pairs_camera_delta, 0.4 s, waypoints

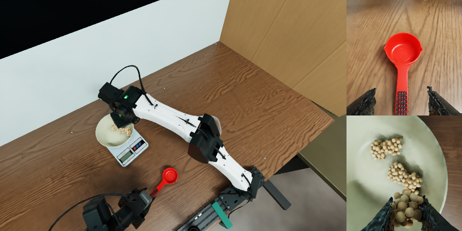R -210 25 692, -35 30 89, 77 -44 46, 22. L -92 292 586, 58 -25 77, 71 62 -33, 37. Camera 771, 1 -45 -89

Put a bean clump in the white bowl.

R: position x=-46 y=+26 z=+14 rotation rx=+3.4 ry=-4.7 rz=+4.7 grip=-7 | L: position x=+0 y=+0 z=+0 rotation rx=-0.2 ry=+0.1 rz=+0.2 grip=+1
